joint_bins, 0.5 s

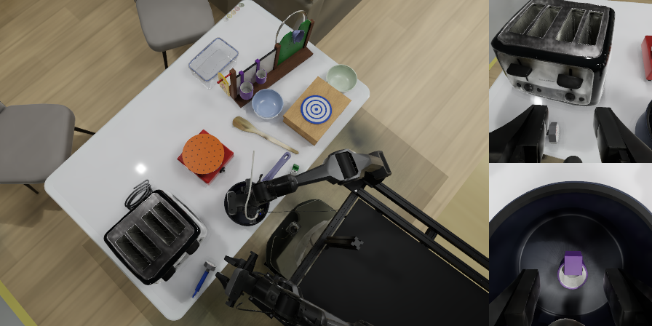R joints 57 128 -116 -3 63 14, 291 133 84, 17 18 -97, 73 -68 0, 49. L joints 14 35 -38 0 42 -1, 203 334 237, 82 21 -53, 21 -98 -7, 36. Camera 216 227 1154, 16 -19 -97, -77 -64 0

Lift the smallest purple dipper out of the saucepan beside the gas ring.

128 134 129 128 120 128 142 128 128 128 128 128 128 105
